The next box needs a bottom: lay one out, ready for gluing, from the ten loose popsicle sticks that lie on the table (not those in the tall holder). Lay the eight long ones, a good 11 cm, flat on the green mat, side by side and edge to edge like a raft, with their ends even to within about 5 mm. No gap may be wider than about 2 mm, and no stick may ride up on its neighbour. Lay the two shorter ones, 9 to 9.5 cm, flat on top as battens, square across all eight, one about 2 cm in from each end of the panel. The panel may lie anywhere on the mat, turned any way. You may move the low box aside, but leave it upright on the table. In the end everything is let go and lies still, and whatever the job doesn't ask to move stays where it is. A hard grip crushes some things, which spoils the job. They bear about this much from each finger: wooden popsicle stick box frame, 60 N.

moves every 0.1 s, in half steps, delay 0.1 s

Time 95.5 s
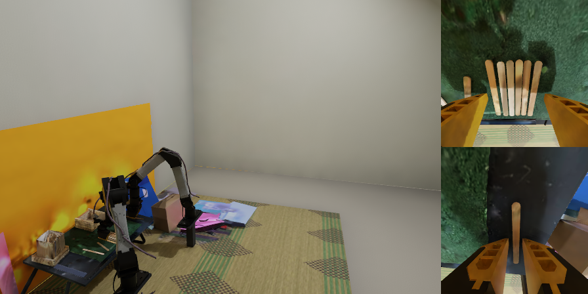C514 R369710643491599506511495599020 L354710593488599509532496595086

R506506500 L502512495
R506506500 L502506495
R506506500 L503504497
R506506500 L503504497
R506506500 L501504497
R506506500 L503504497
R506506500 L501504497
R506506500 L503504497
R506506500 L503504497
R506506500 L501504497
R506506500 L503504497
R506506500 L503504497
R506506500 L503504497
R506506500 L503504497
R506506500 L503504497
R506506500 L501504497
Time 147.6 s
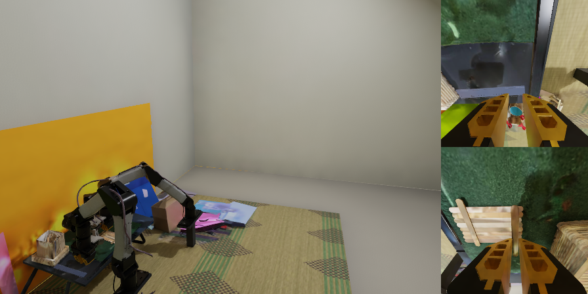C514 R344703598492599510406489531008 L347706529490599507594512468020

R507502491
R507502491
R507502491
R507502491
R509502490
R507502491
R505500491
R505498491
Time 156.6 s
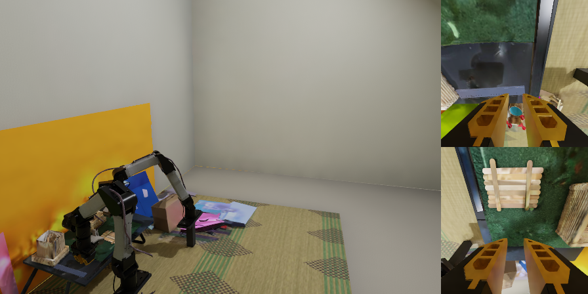C514 R361690609491599509405489530024 L347706529490599507594512468020

R537476560
R532484554498498501500
R519486537
R513492532
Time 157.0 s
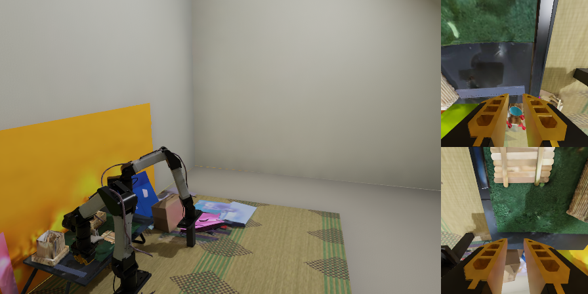C514 R368688619493599510405490530024 L347706529490599507594512468020

R509496527
R509498527
R506496521499498503500
R504494520
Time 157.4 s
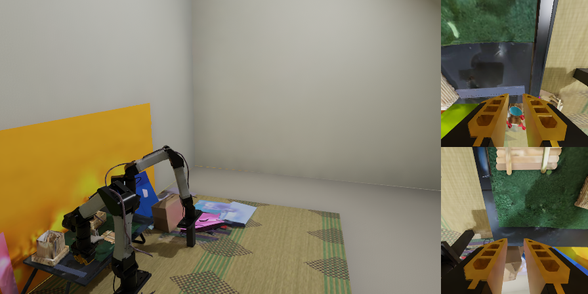C514 R372689623493599510405490530024 L347706529490599507594512468020

R501494519
R501494519
R501494519
R500494515
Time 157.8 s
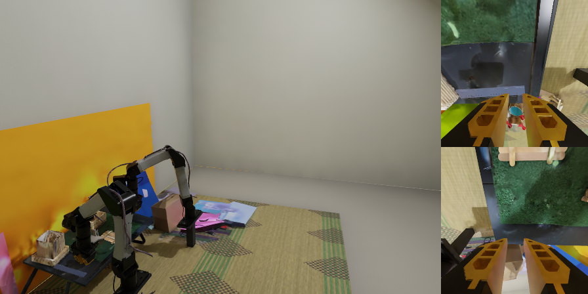C514 R374690625494599510405491530024 L347706529490599507594512468020

R496492512
R492490507
R490490506
R490490506
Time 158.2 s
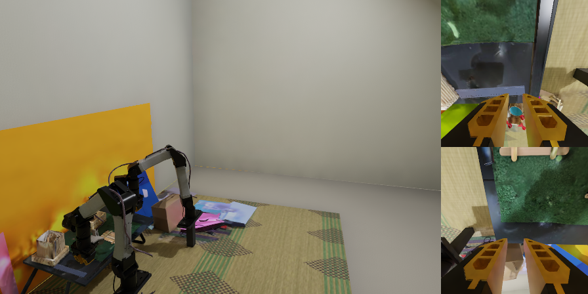C514 R375690626494599510405491529024 L347706529490599507594512468020

R490490506
R490490506
R493492503
R494492500
R497494497
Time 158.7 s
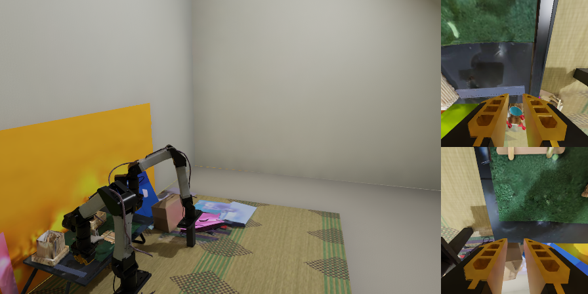C514 R374689627492599510405490529024 L347706529490599507594512468020

R497496497
R497496497
R497496497
R497496497
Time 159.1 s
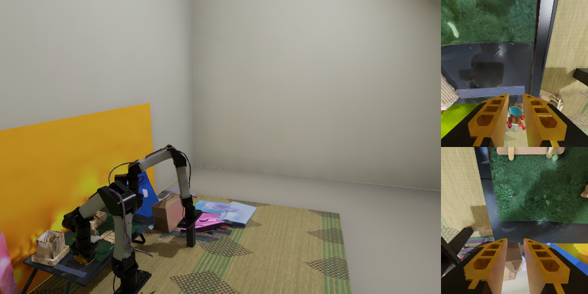C514 R374689627492599510405490529024 L347706529490599507594512468020

R497496497
R497496497
R496496500
R496496500
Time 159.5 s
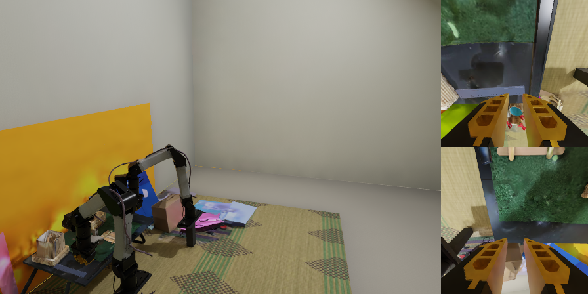C514 R374689627492599510405490529024 L347706529490599507594512468020

R496496500
R496496500
R496496500
R496496500
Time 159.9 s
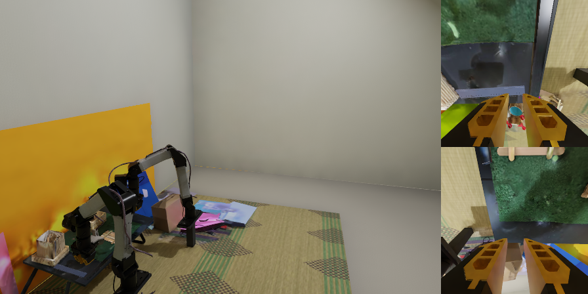C514 R374689627493599509405490529024 L347706529490599507594512468020

R496496500
R496496500
R496496500
R497496499
R497496497
R497498499
done
